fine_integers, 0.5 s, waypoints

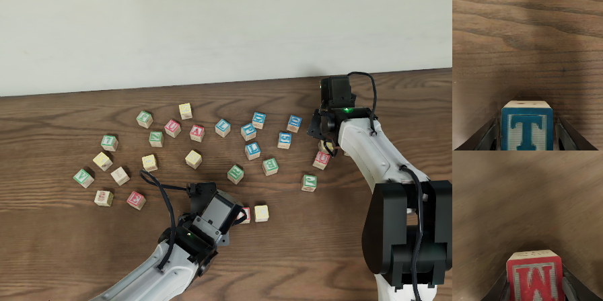R 577 -303 20, 43 -23 -88, -45 -89 1, 30. L 358 31 22, 48 1 -88, -1 -100 -1, 42. Camera 168 -15 749, 45 -2 -89, -7 -100 -1
57682,-30306,1996,28472,-6655,7289,3006,35802,3076,2189,-30335,206,-7821,4153

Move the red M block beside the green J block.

58120,-30302,7120,28467,-6589,7617,1486,36563,2519,8083,-30454,101,-8373,4167
